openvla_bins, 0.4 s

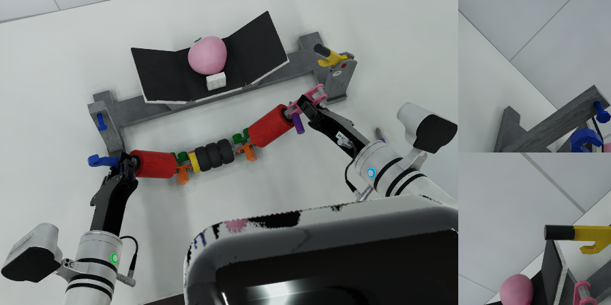R 122 -74 885, -53 -59 61, 68 13 73, 13. L -163 18 863, 6 -75 66, 65 -47 -59, 16. Camera 922, 0 -37 -93

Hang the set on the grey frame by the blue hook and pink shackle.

122 124 129 130 136 125 0 127 123 129 127 121 132 0
